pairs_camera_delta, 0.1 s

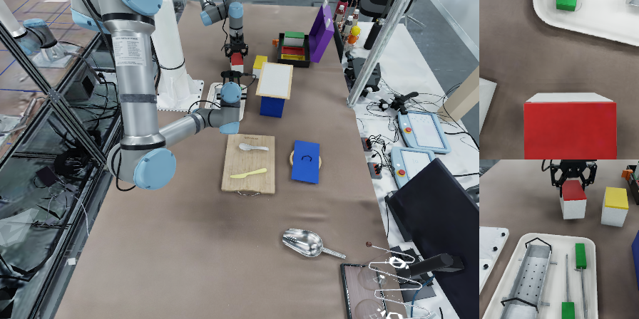R -38 -302 1200, -2 -18 98, 100 -1 2, 45. L -20 -616 1536, -1 56 83, -99 10 -8, 71. Camera 994, 1 -57 -82

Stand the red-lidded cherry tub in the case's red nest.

R: position x=+0 y=+0 z=+0 grip=-1 | L: position x=+24 y=-52 z=-54 rotation rx=+0.3 ry=-2.0 rz=-4.0 grip=-40
